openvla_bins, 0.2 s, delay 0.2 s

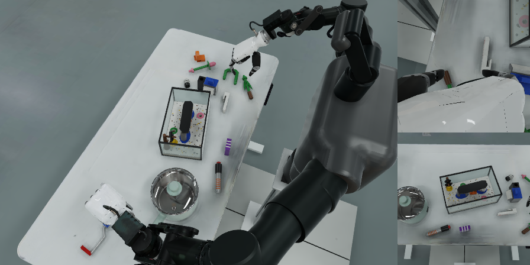R 172 -233 1108, -1 82 57, -99 -9 12, 51, tips -29 89 192, -31 172 206, -32 117 142, -51 122 141, -69 129 139. L -240 185 821, -10 9 99, -76 -65 -1, 42, tips 11 92 200, 12 164 210, 20 115 147, 38 118 146, 56 125 146. Camera 1002, 0 -51 -86

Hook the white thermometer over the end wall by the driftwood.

119 137 152 148 126 124 146 128 128 128 128 128 128 128 128 128 128 128 128 128 128 128 128 128 128 128 128 128 120 128 128 128 128 128 128 128 128 128 128 128 128 128 128 128
